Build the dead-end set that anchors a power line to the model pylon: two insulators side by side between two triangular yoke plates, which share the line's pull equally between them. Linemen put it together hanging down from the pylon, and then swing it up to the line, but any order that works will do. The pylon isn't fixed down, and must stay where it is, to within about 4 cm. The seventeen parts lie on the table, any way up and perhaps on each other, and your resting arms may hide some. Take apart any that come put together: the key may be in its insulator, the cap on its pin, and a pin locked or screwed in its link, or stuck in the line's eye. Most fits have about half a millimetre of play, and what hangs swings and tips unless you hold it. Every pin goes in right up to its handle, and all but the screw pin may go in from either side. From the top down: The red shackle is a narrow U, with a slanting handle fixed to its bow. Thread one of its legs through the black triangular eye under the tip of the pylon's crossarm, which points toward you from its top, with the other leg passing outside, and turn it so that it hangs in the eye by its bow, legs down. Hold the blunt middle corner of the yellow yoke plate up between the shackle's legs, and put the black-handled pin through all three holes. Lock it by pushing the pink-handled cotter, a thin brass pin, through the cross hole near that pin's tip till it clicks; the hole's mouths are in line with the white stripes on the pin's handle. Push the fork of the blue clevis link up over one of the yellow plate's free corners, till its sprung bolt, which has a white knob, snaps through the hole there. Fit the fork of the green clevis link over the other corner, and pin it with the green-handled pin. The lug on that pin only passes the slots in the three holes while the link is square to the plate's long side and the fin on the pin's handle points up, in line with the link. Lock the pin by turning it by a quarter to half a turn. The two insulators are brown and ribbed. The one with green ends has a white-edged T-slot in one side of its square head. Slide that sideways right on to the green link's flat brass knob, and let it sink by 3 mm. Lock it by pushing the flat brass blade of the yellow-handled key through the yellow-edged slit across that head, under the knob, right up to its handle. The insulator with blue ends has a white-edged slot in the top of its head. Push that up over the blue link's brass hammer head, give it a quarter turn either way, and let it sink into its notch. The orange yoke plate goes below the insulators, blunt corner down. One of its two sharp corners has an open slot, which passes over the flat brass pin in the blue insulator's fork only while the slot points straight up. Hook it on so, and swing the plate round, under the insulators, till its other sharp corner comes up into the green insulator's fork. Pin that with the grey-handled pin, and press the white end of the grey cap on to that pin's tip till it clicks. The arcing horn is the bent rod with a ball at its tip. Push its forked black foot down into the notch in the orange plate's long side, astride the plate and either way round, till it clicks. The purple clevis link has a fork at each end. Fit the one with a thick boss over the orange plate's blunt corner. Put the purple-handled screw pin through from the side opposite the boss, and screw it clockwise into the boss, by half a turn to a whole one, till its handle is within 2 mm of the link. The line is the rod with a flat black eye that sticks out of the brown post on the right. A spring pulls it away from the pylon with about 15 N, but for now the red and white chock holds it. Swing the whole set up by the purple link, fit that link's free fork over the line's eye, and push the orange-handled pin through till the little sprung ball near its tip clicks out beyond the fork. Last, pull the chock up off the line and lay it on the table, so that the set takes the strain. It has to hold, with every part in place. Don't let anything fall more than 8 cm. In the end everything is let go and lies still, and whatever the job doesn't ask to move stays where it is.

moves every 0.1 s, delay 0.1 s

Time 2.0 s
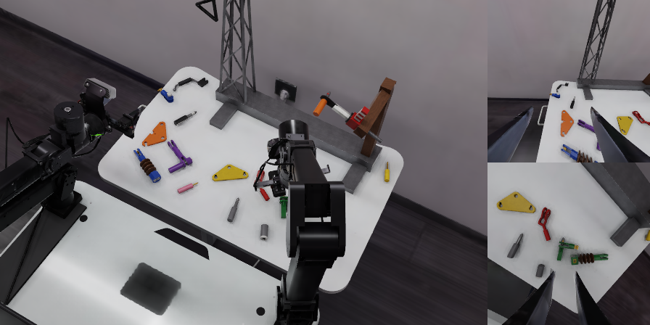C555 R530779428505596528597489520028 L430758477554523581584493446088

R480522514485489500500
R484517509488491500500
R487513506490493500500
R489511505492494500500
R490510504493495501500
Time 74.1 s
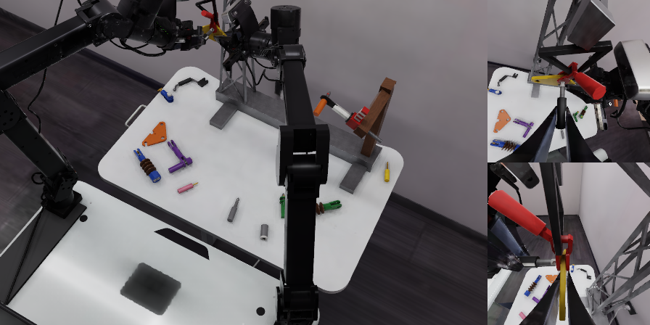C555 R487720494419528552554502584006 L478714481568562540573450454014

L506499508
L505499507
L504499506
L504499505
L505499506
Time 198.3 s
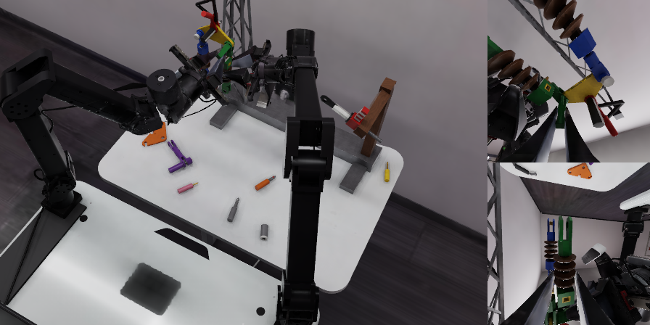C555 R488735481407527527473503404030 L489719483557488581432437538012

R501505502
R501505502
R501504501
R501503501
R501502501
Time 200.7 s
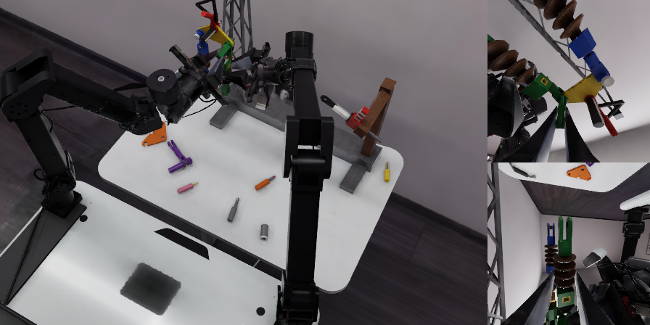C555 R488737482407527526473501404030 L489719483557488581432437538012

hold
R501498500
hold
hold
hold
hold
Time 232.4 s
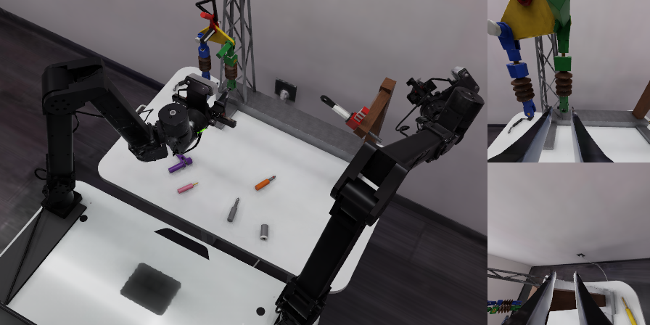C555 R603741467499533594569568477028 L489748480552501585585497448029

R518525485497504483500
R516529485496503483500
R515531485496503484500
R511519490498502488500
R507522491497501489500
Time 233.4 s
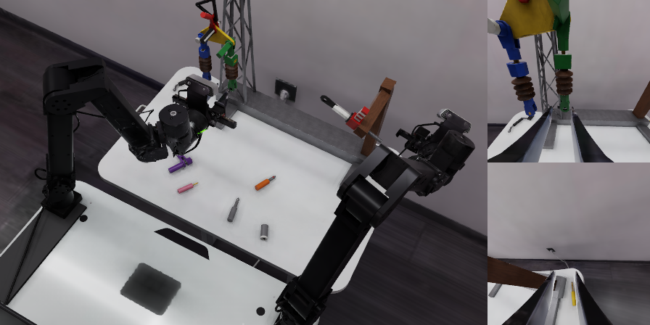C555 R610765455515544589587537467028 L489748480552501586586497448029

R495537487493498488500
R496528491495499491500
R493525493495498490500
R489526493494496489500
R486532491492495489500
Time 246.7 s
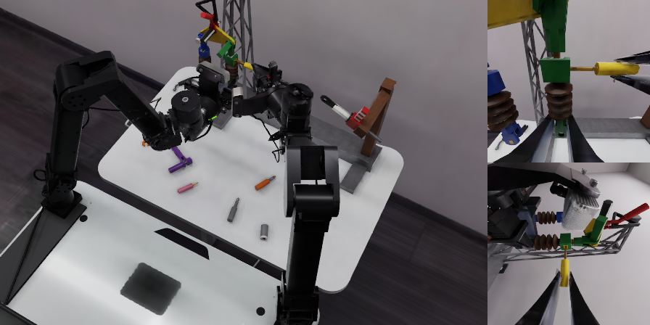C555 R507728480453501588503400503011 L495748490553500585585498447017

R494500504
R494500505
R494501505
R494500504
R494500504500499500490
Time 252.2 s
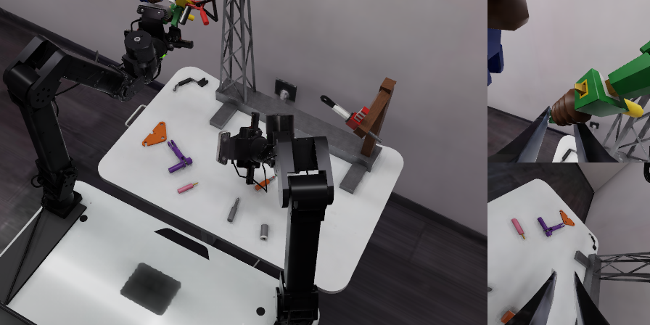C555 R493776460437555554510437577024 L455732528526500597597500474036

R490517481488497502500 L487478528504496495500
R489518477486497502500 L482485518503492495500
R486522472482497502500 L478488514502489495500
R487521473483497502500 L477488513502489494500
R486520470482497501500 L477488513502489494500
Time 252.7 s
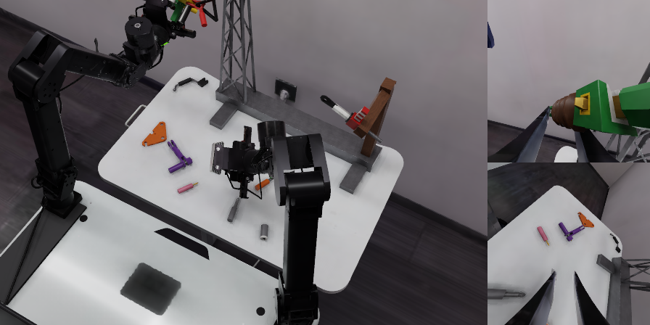C555 R488786450434565538508456590024 L458729533533499595595501467036

R485520468481496501500 L477488512502489494500
R487517471483496501500 L477488512502489494500
R488516471483497500500 L477488513502489494500
R486516468481497499500 L477488513502489494500
R487514471483497499500 L477488512502489494500
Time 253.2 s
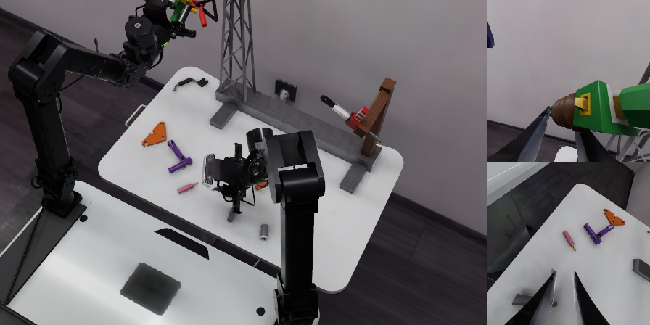C555 R483793440434572521504476597024 L458729533533499595595501467036

R489515469482496497500 L477488512502489494500
R488515467481496496500 L477488512502489494500
R490513471484497496500 L477488512502489494500
R491513470484496494500 L477488513502489494500
R489513468482495492500 L477488513502489494500
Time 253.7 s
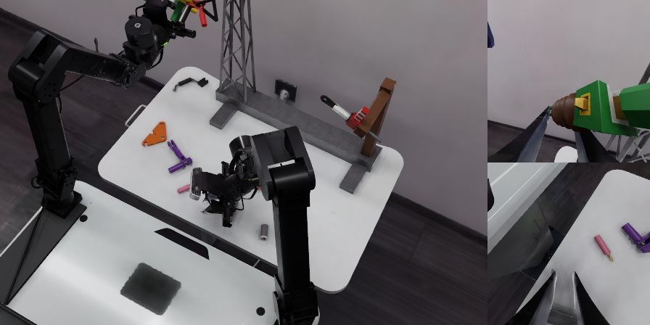C555 R477800428438579499498500600024 L458729533533499595595501467036

R487515461480493488500 L477488512502489494500
R488514460480493486500 L477489512502489494500
R490512466484491484500 L477489512502489494500
R491511470486490482500 L477488512502489494500
R492510476490489481500 L477488512502489494500
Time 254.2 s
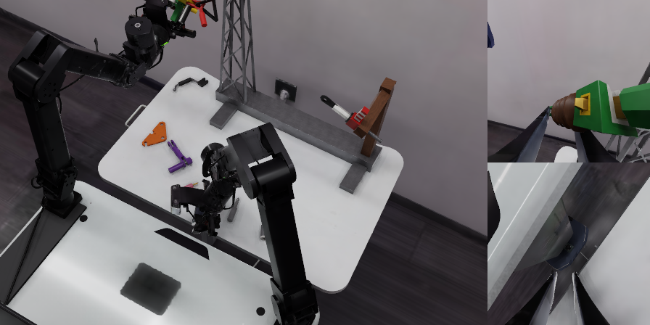C555 R470805416455586475488522597024 L458729533533499595595501467036

R494508479492489480500 L477488512502489494500
R495506486496488480500 L477488512502489494500
R496504492499488480500 L477488512502489494500
R496502499502488480500 L477489512502489494500
R496500500503488481500 L477488512502489494500
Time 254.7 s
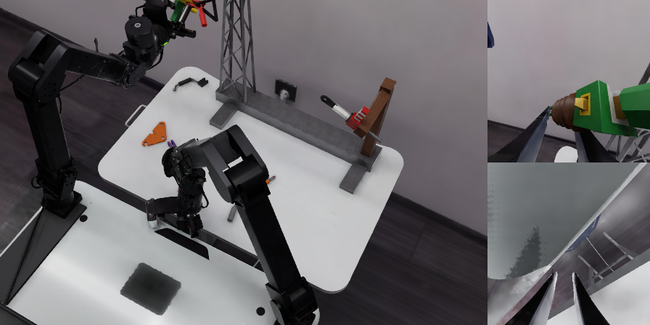C555 R464808415486594469478528594024 L458729533533499595595501467036

R499500504506487480500 L477488512502489494500
R500500500500500500500 L500500500500500500500
R500500500500500500500
R504503496497501500500 L498498501
R502501498 L497497502
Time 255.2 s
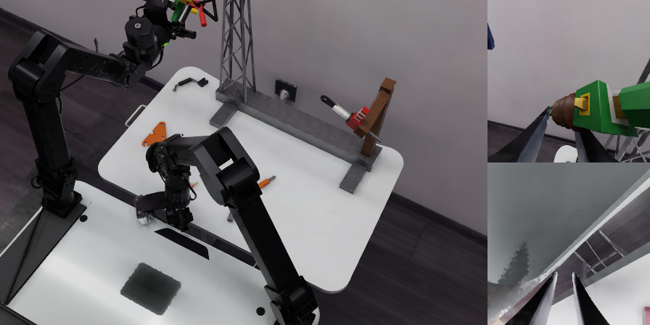C555 R460807420492596475475523594024 L458730533534499594594502467036

R502500494497499499500 L497497502
R504500494497499498500 L497496502
R504500493497499498500 L497497502
R505487497497499498500 L497497502
R505475501 L497497502
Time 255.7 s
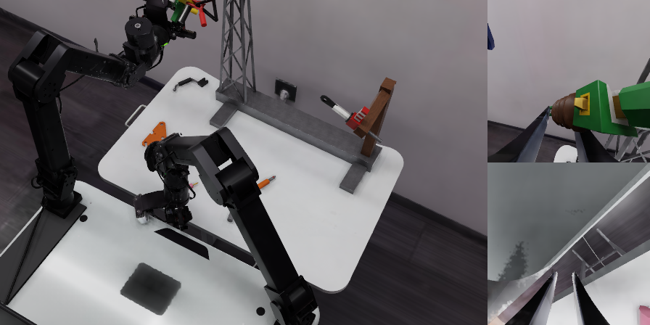C555 R460806419493596474475524594024 L458730533534500594594502466036

R505466506 L497497502
R505462508 L497497502
R506462507 L497497502
R506462506 L498498502
R502473514505505503515 L498498502
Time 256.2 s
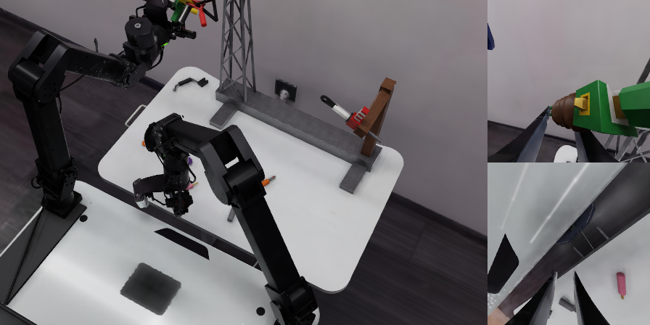C555 R461791423494596473475525594024 L458730533534499594594502467036

R498485522511510506515 L498498501
R494491529514514508509 L498498501
R493490532515515509500 L498498501
R493487532515515509500 L498498501
R494485532515515510500 L498498501
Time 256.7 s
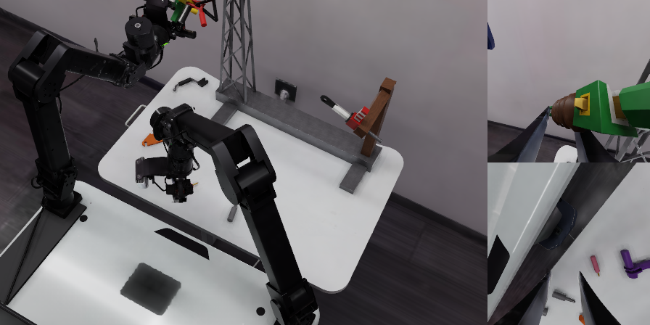C555 R461786432482598491489508599039 L458729533533499594594502467036

R494482532515515511500 L498499501
R495480532514516511500 L498499501
R496477532514515512500 L498498501
R497476531514515512500 L498498501
R498473530514515513500 L498499501
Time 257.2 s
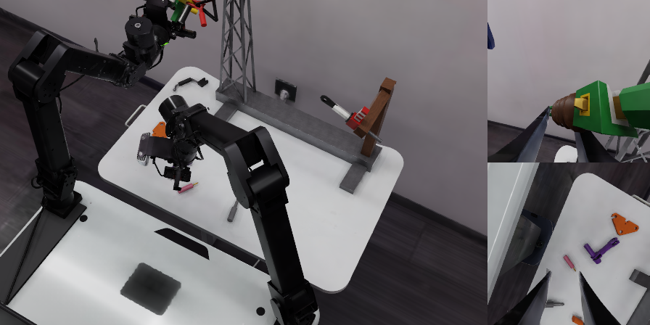C555 R460780445469594516512487598039 L458729533533499594594502467036

R498471530514515514500 L498499501
R500469529514515514500 L498499501
R501467528514514514500 L498499501
R502465526514514515500
R503463525514513516500 L498499501
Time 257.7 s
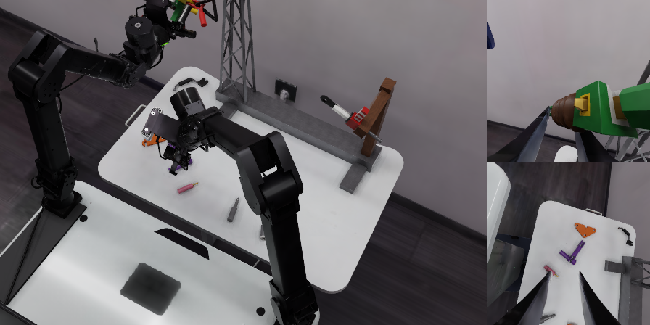C555 R461768456458580544539472588039 L458729533533499594594502467036

R505461524514513517500 L498499501
R506459523514513517500
R507457520513512517500
R508455519513512517500
R510454516514511518500
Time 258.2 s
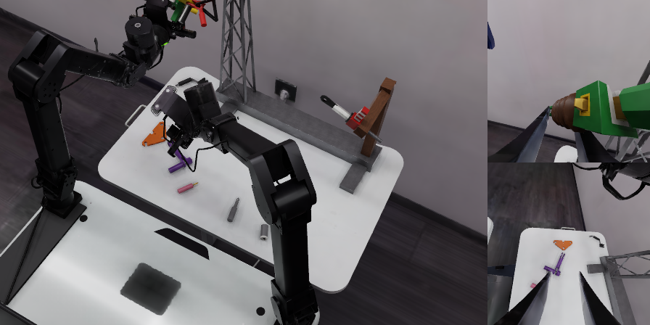C555 R464755463453562563559470575039 L458729533533499594594502467036

R511454514514511518500
R512453512514510519500
R513451510514510519500
R515450507514509519500
R517450504514509519500
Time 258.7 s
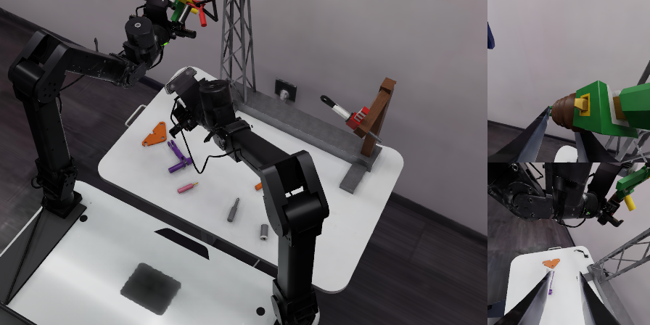C555 R470739467451537579577475559039 L458729533533499594594502467036

R518450501515508520500
R519450499515508520500
R520449496515507520500
R522449494515506520500
R523450490515505520500 L498499500
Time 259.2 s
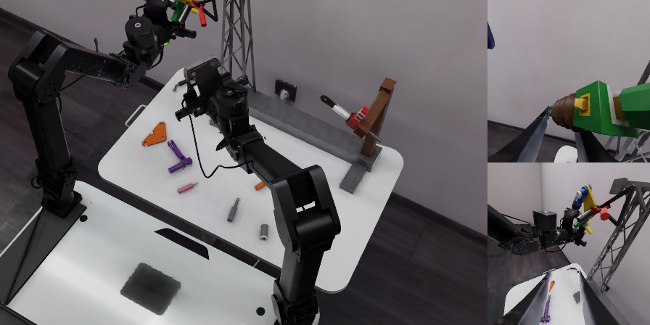C555 R477722467455509589588488546039 L458729533533499594594502467036

R523451487515505520500
R516465491511503514500
R508479496507502508500
R503491499503501503500
R502493499
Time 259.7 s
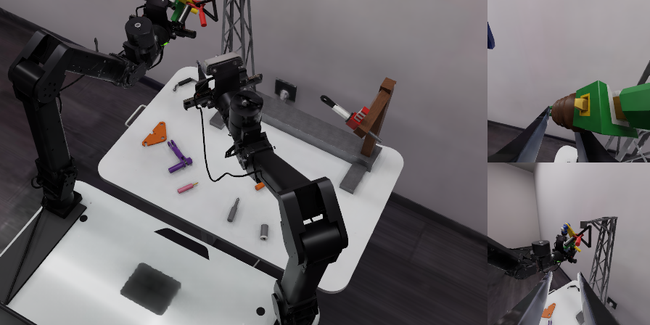C555 R484710464459488591591500541039 L458729533533499594594502467036

R502493499
R502493499
R502494499
R501495499
R501497500
hold
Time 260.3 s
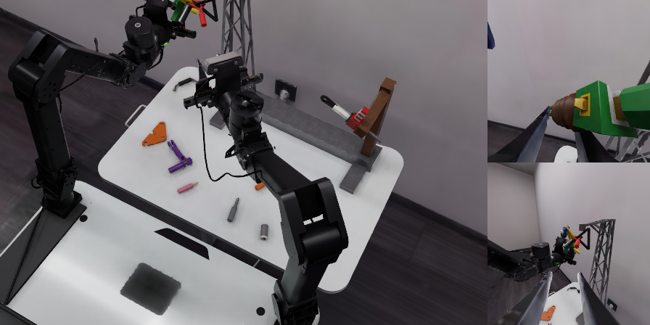C555 R484709464460486591592500540039 L458729533533499594594502467036

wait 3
R507499498 L501504497497499497500
R514498496 L503510494493500495500
R517498494500500499500 L505514490490500494500
R516500493 L507517488489501494500
R515502493498500499500 L508519487488501493500
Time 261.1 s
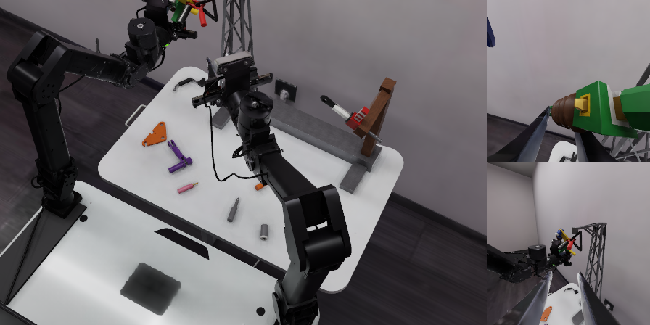C555 R490707462462485591592500539039 L459731532531504595595496469036

R515502493 L510519486488502493500
R509503496 L510520484488503494500
R502504498 L511520483488503494500
R498505500 L513520482488503494500
R498505500 L515521481488504495500
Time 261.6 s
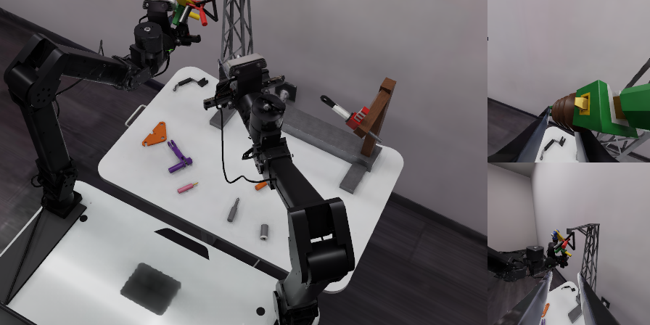C555 R495706460463485592593500538039 L461736527530513594594482473036

R498504500 L517520480488505495500
R499504500 L519519479488506495500
R499504500 L520518478489506496500
R499502500 L521516477489507496500
L522515476490507496500
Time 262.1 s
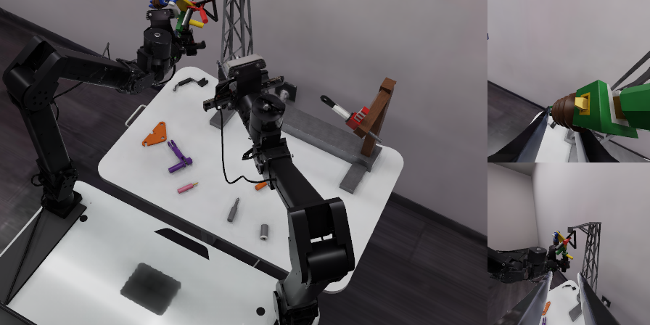C555 R494707460462486591592500539039 L464742521529524592593470478036

L524513476490508495500
L525513475490508495500
L525512475490509495500
L525511474490509495500
L524511474489508495500
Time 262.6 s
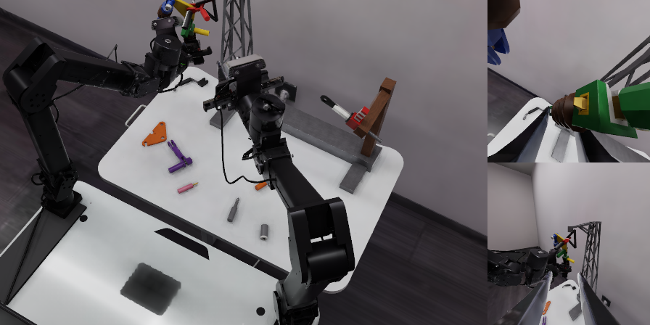C555 R494707460462487591592500539039 L470746514532533589590459483036

L524511474489508496500
L523511474489508496500
L522511473489507496500
L522511472489508496500
L522510472490508496500
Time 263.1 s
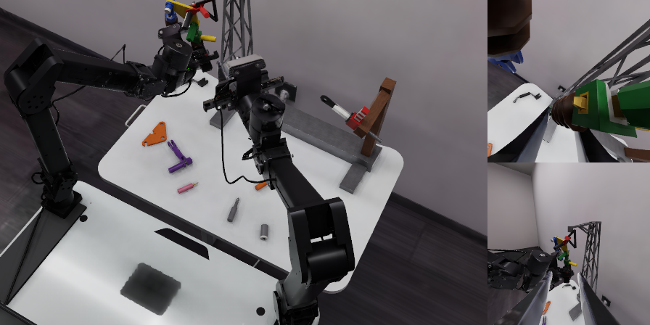C555 R494707460462487591592500539039 L475748508535541584586450488036

L522510472489508496500
L521509473490508496500
L518510475490507497500
L516511476491507498500
L513511480493508500500
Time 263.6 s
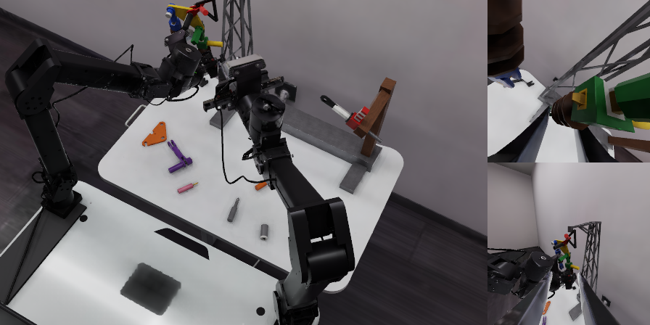C555 R494707460462487591592500539039 L481749501539546580581442493036

L512511482493508501500
L513510481493508500500
L513511480493508500500
L513512479493508500500
L513512479492508500500
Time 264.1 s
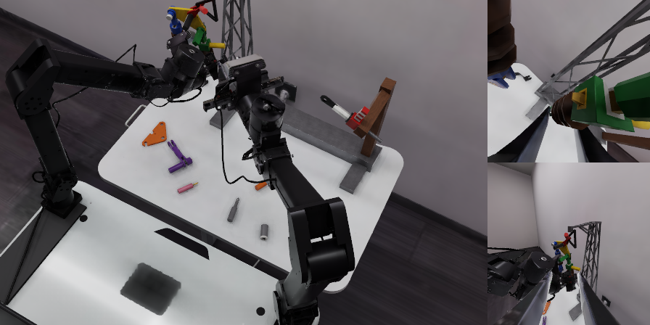C555 R494707460462487591592500539039 L483749499541548578580440495036

L511512482493507501500
L509512484495507502500
L508512485496508503500
L508512486496508503500
L507512486496507503500
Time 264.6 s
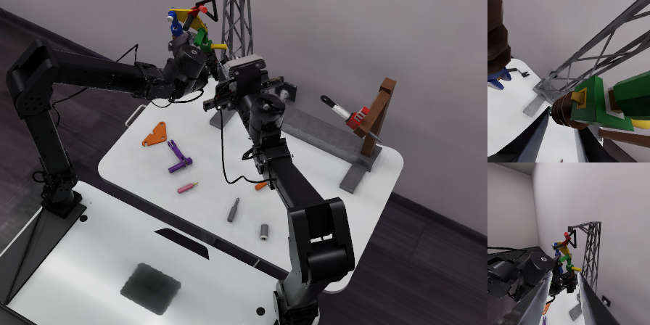C555 R494707460461487591592500539039 L484749497542549577578438496036

L508512486496507503500
L505511489496506503500
L502509493497504502500
L500507496498502502500
L500505497
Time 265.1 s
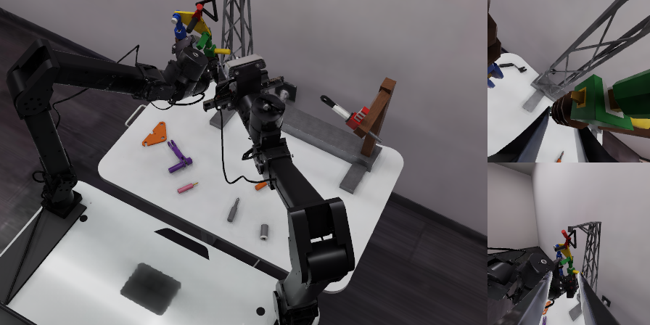C555 R494707460461487591592500539039 L486750494546551573579438494035

L500503498
L500503499
L500502499
hold
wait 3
L500503498500500500518
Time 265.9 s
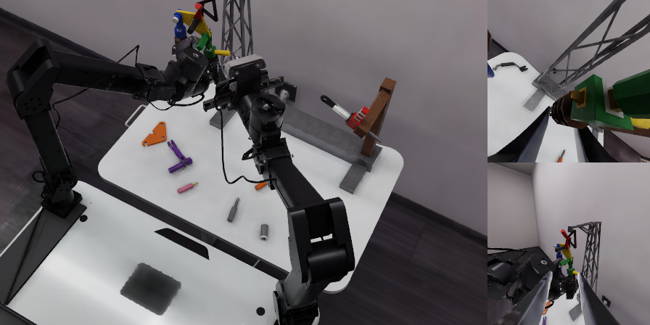C555 R494707460461487591592500539039 L486751494545552572579439494035

L499504497500501500518
L500504497500500500512
L501501497
L502499497
L500500498
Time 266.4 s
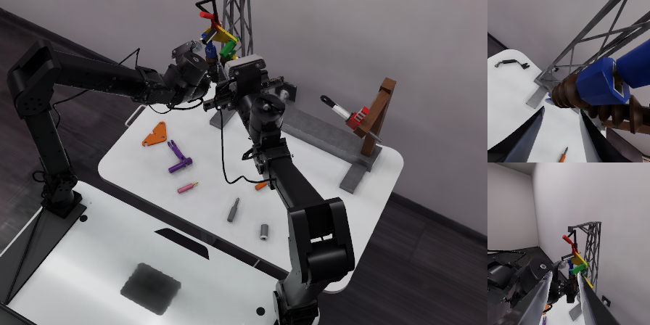C555 R494707460461487591592500539039 L485754492545554571580441494052

L499500496
L499500495502499498500
L499499494502499498500
L499497495502499497500
L499497494502499497500
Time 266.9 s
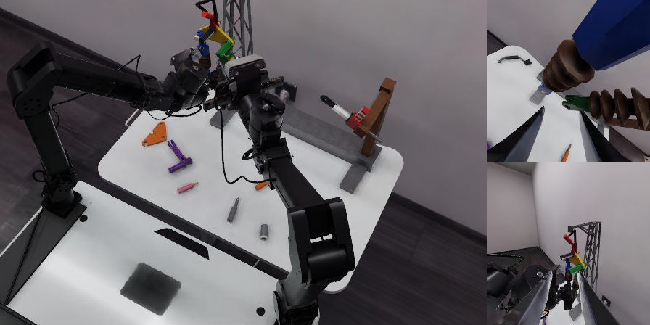C555 R494707460461487591592500539039 L484757489545555571581441495052

L498498494502499497500
L496498490502499498500
L494496487
L492496485
L491497485
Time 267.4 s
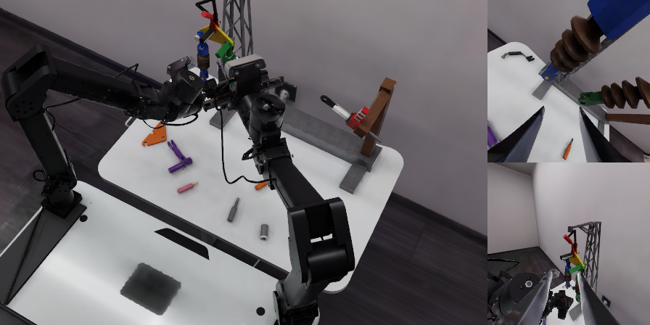C555 R494707460461487591592500539039 L482759484545554571580441494052

L490497483
L490496483
L491496486
L494496492
L495496494
